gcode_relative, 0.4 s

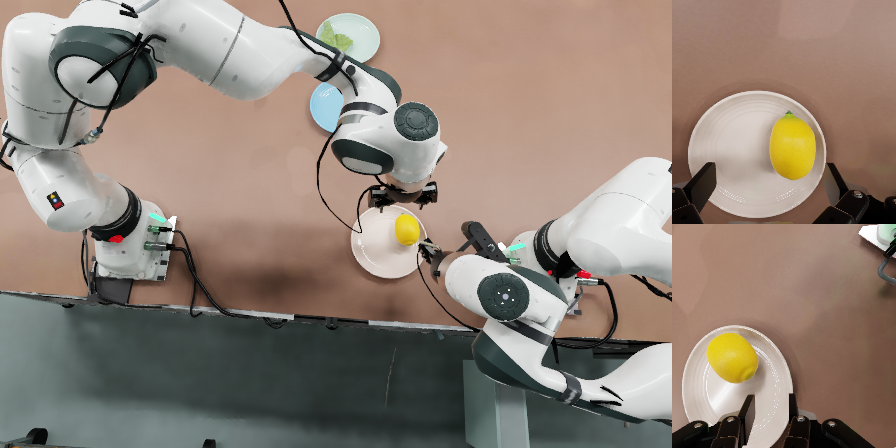R -58 -227 127, 36 8 -93, -66 -68 -31, 32. L 60 -150 142, -2 -9 -100, 13 -99 9, 88. Camera -282 -19 1026, 31 2 -95, 8 -100 1

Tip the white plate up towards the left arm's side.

T1 G91 G1 X-10.9 Y4.2 Z-8.3 A0.5 B-0.3 C-1.1 S32.3
T2 G91 G1 X-10.3 Y-10.9 Z-9.4 A-0.1 B0.1 C0.1 S88.4
